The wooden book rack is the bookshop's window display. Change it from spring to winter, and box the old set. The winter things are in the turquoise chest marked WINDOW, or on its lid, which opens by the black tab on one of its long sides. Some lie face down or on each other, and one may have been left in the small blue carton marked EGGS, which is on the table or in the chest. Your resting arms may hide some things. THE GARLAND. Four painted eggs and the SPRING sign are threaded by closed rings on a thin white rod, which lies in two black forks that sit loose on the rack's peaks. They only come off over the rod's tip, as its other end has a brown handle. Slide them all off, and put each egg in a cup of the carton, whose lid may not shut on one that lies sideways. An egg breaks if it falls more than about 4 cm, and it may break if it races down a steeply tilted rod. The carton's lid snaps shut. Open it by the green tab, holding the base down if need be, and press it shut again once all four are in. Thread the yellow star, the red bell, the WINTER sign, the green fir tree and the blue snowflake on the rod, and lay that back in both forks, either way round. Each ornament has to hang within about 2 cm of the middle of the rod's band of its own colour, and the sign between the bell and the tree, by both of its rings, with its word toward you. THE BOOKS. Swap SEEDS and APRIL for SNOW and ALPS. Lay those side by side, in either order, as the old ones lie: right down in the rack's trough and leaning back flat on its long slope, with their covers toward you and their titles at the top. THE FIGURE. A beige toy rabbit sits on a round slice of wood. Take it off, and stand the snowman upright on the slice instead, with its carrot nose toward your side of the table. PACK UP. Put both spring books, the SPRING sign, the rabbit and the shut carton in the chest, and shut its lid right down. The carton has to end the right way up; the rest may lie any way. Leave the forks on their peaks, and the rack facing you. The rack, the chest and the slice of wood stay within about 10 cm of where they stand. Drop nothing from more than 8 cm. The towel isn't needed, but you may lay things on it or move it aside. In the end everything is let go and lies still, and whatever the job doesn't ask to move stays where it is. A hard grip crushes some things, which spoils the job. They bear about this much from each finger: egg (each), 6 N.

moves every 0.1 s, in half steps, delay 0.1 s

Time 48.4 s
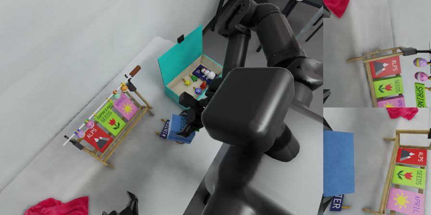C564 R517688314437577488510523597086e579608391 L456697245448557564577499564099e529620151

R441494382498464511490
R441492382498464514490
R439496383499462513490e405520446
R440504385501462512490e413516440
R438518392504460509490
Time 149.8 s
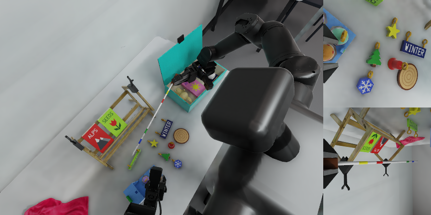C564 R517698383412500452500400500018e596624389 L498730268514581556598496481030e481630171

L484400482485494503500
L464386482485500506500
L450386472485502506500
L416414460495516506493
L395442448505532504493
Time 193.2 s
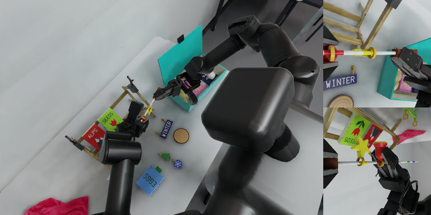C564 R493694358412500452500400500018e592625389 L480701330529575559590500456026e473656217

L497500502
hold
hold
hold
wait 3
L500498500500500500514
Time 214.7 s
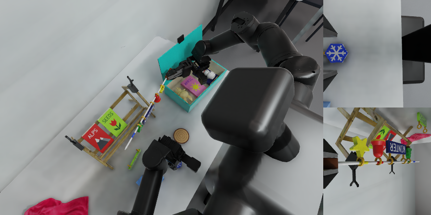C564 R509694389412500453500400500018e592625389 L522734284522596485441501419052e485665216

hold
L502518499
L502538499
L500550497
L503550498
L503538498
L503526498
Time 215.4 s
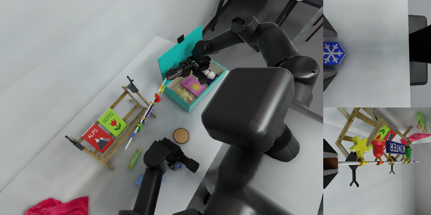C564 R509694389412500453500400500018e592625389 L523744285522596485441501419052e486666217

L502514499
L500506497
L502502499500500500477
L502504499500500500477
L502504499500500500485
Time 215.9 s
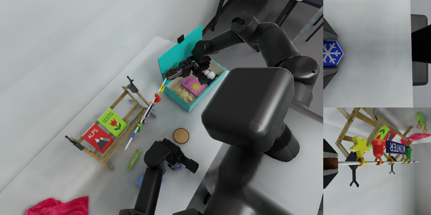C564 R509694389412500453500400500018e592625389 L523746285522596485441501419041e487666218

L502502499500500500493
L500502497500500500493
L500502497500500500493
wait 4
L502480499
L502458499
L483434497502498503490
L465422496505498506490
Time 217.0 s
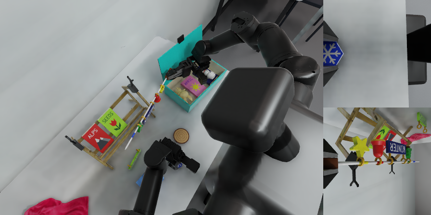C564 R509694389412500453500400500018e592625389 L523740284522596485441501420037e485665216

L435422496508496514490
L409424498511496519490
L395426495514496522490e446446460
L392428495516496525490e446440458
L389432495522494536490
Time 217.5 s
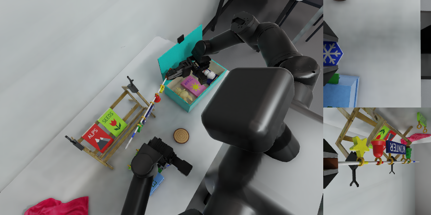C564 R509694389412500453500400500018e592625389 L504721283508599494443500418037e477657207

L385436495526492545490
L397448492530492550490
L404458491532490553490
L423472487531490552490
L431478487531492552490
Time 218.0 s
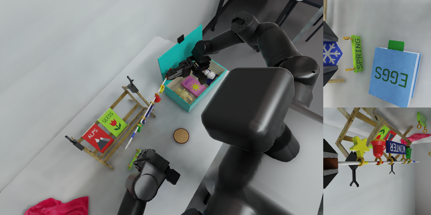C564 R509694389412500453500400500018e592625389 L475707283462591520450498414037e473646192

L441484484528492549490
L440486482528490549490
L467494502521494535490
L493504520511496522490
L505500531507498510490
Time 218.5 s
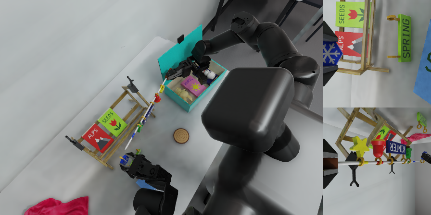C564 R509694389412500453500400500018e592625389 L460701284428559536456500410037e479645184

L513504525
L508500514
L502500506
hold
hold
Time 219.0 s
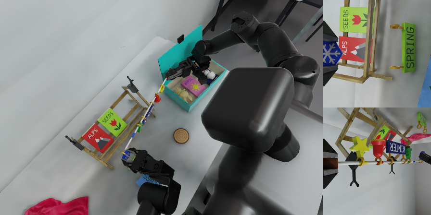C564 R509694389412500453500400500018e592625389 L461701288426557536456501410037e480650188

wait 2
L501498512
L504496522498498501490
L509496528
L513498531
L517500537
L520500545
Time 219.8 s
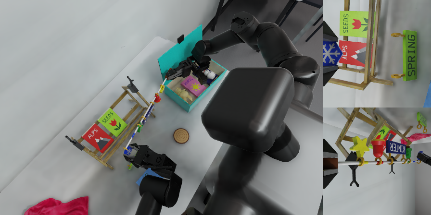C564 R509694389412500453500400500018e592625389 L464701293426557535457499410037e481654194

L526498555
L529496563
L524498552
L517500537e524526529
L507502517e520516510
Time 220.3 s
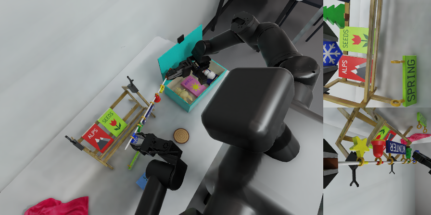C564 R509694389412500453500400500018e592625389 L469701306426557535457500410037e484662205

L505504504
hold
hold
hold
L500500500500500500514
L502498499500500500512
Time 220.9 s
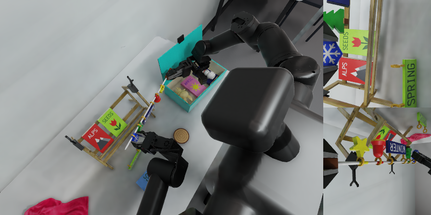C564 R509694389412500453500400500018e592625389 L470701307426557535457500410038e486664206

L511492494500500500509
L520484490
R497478500 L525484487
R496456498 L525484487
R493426500 L522486489e522510489
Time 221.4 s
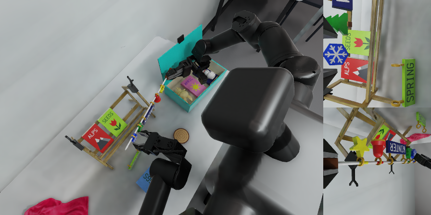C564 R509692389412500453500400500018e594623390 L474698305426557535457500410048e487664206

R491408502 L521488492e524512489
R490400503500502503490 L514494495
R488400501 L506498498
R486402498500504503490 L479494515499502498510
R482402499 L458490534498506497510
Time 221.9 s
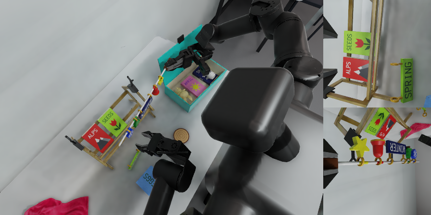C564 R507671388411501454499400500018e605612391 L476697304426558535456499410049e489665205

R472406493501504502490 L419500559499508496521e474494532
R461410491502506503490 L399518575498510494516e470492544
R447426485501506504490 L390532576496510495522
R431442481500508503490 L390534576496510495514
R421468474501510502490 L393536574496510495520
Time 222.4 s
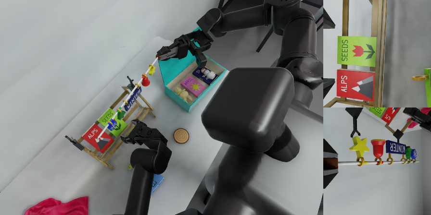C564 R496651386409501459499400500018e611606390 L457703320435564541447500415079e482663214

R417484469501510502490 L394534575496510495514
R418508466498510501490 L412530562496508495519
R419522468498510501490 L426522555498506497512
R434550471499506498490 L450514537499504498507
R448566476499504498490 L466506525499502498500
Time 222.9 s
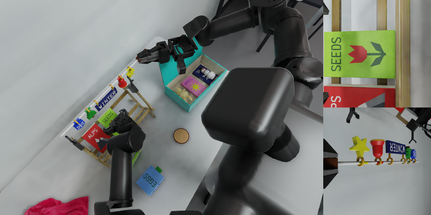C564 R475651380405499469501400500018e600608392 L435713336442568544440501420105e475658229

R469576488 L485502513
R484576492 L495498506
R493558498500502497490 L501498504
R495540496
R498518497
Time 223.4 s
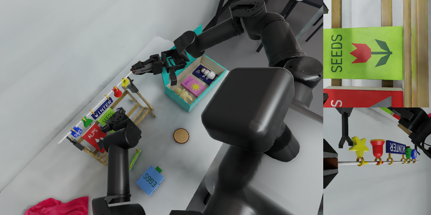C564 R469666378404500471500400500018e589614392 L432714338442569544440500420106e474657233

R500508500
hold
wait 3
R500518500 L490518507
R501532502 L481536514
R501538502 L475542516
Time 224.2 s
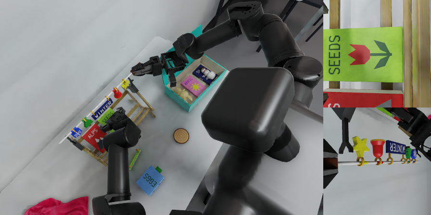C564 R469669378404500471500400500018e587616391 L431716339443569545439501421106e474657234

R500532500 L473542517501498502500
R500526500 L479532513
R502524499 L489522508
R502516499 L492508506500498500477
R499508498 L495502504500498500477
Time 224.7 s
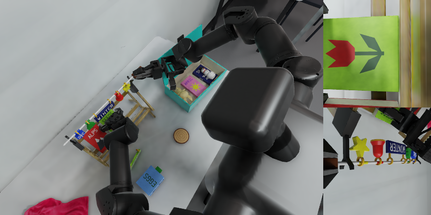C564 R469676378404500471500400500018e585619391 L427724343442569544440501420104e476657240

R500502500 L497498502500500500483
L497498500500500500492
L497498500501500502492
L497498500501500502492
hold
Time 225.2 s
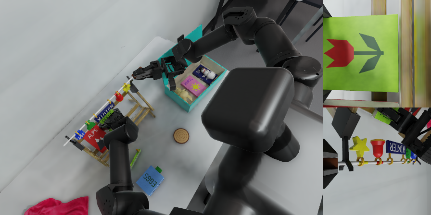C564 R469676378404500471500400500018e584619390 L426724343442569544440501420091e476657241

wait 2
R500502500498500501514 L511480492
R503502500498500501514 L520462483
R525502507500500500525 L535444477502500496490
R546500516500500500517 L544432472506498491490
R578496507494492489519 L558442487517496470490
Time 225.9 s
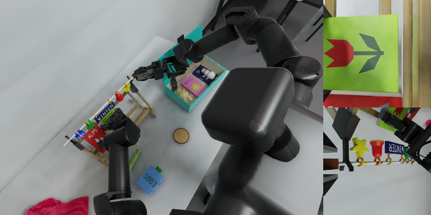C564 R472676379404500470500400500038e586618391 L431715339443569544440502420091e475657234

R597490490489482481512 L566458499529496451490
R580482461482470469527 L562472504532494446490
R556482431476458458522 L559484506533492443490
R545486422476454458529 L559488509535492442490
R546502424476454458519 L559486509535492442490
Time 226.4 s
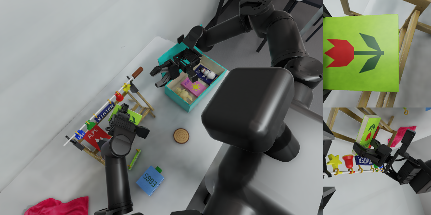C564 R492675367419518444470405512075e594612392 L448706341474573563456549425091e478661224

R548528420475454456521 L559488509532494442490
R548546420476454453512 L560488511532494442490
R542556429479460458507 L560488511532492442490
R537558438484466465500 L562488509532492442490
R528544457488476474507 L563490511533494441490
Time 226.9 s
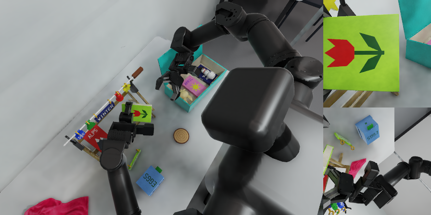C564 R504682347457527414432428511099e574616389 L464701344505555583496583445091e486666219

R519532471493484483507 L564490510533494441490
R509518488497494492505 L565492507532492442490
R504510495 L568492505531492440490
L576498499529490439490
L578502495531486440490
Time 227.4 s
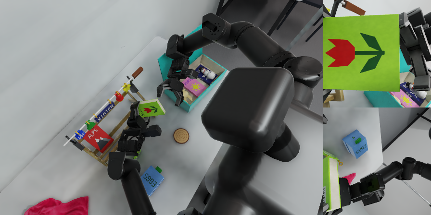C564 R507687342469526409424435508106e564622385 L480696347520519596546585474091e499672218

L579514482519486451490
L573524471509486461490e563510461
L551516475505488474490e538502464
L541518482501494484490
L518504491501496492490
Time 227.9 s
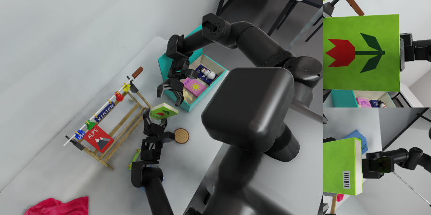C564 R508687342469526409424436508106e564622385 L496699343511501599574566491091e513675213

L508500497
L503498500
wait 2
R493506483
R487512462
R486510448
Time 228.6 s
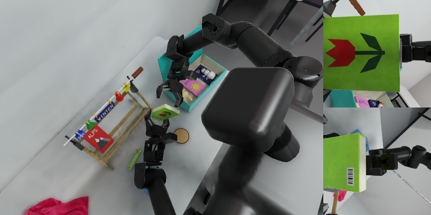C564 R506689340468527409424436508106e564622385 L498700342510500600576564492091e515675212

R485508449
R489506461
R493504473
R495500486500500500475
R498498491500500500475
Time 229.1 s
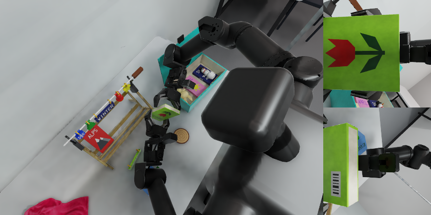C564 R504691331468526409424436508103e562622384 L498700342510500600576564493091e515675212

R499498496500498500482
R499498498500498500490
R499498498500500500490e507502502
R499498498500500500490e508502504
hold
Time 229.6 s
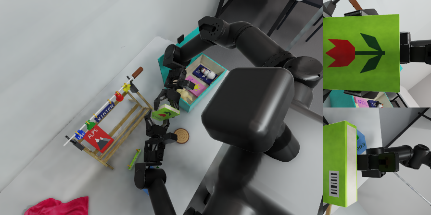C564 R503691330468527409424436508091e562621384 L498700342510500600576564493091e515675212

hold
hold
L499500498500500500516
L499500498500500500516
L498500477500500500513
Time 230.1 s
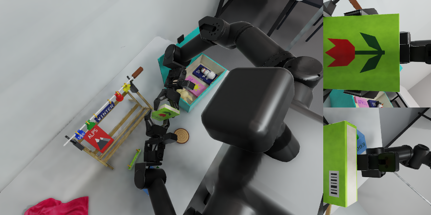C564 R503691330468527409424436508091e563622384 L498700342510500600576564493097e515675211

L495500456e486488458
R505502521503500500490 L492504446e485486449
R508502544 L495504446
R531518569527498500490 L496502458
R554534580549496499490 L493502470
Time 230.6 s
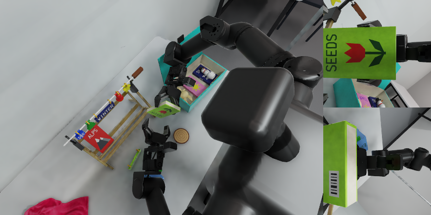C564 R506692336469531410424435504091e565620385 L497699332510500599576564492107e513673203

R564526590558496502490 L495500486
R567528595564494503490 L496500495
R567526595561494502490
R564528594560496503490
R563534593560496503490e604474503
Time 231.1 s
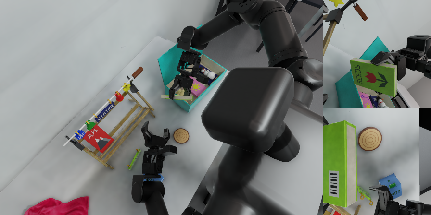C564 R524703359474574438424445465091e586603392 L497700329510500599576564492107e513672200

R562538591557496503490
R558540589554496502490
R558546589553496501490
R557548587551496502490
R558552589551496502490
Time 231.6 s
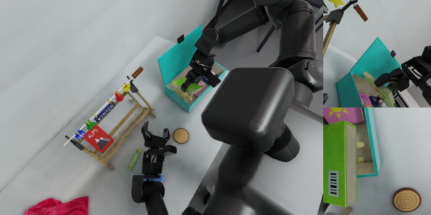C564 R540716385476596484428471437091e607601391 L497699329510500600576564493107e513672200

R557554584549496499490
R560556578546496498490
R546562553532498499490
R537570530519500499490
R521572515510498497490
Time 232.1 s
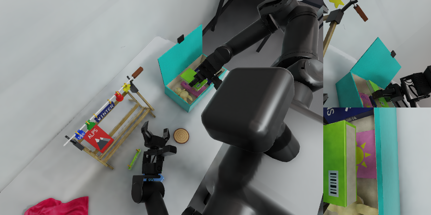C564 R552729405474594522430497429091e613606390 L496699329510500600576564493107e513672200

R516572501
R508554497
R505538496
R502520499
R500508500
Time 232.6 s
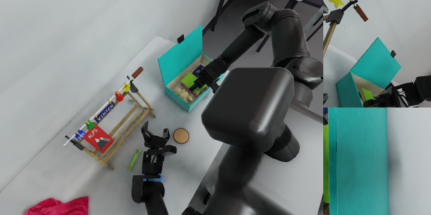C564 R554743406476594524430500429091e603612391 L496699329510500600576564493107e513672200

hold
hold
hold
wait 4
R500498500500500500514
R502498499500500500509
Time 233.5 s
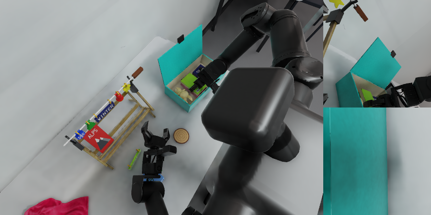C564 R554743406476594524430500428092e603612391 L496699329510500600576564493107e513672200

R503472498500500500506
R505448496
R527432517488500497488
R552426536474500492488
R570432568467502489474
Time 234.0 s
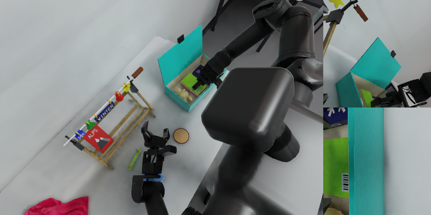C564 R560734405479597515431497427093e610607390 L496699329510500600576564493107e513672200

R579444581462500488481
R578462579466500488478
R570476568472500486487
R555498541482500489493
R542514526488500491500
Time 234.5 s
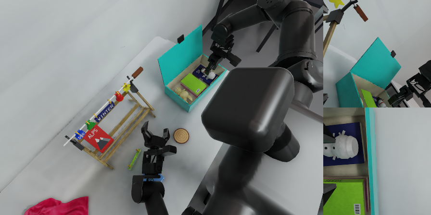C564 R577723421487598484431480431062e606602392 L496699329510500600576564493107e513672200

R526512508492500493500
R515506504
R506502498
R504502499
R503502498
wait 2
R500500500512498489500
R499500498523498478500
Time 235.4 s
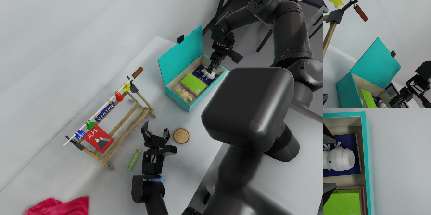C564 R581725423493598482430483431062e600604392 L496699329510500600576564493107e513672200

R488496494518498484500
R486496495512498489500
R493518500508500494500
R492538499
R505550496
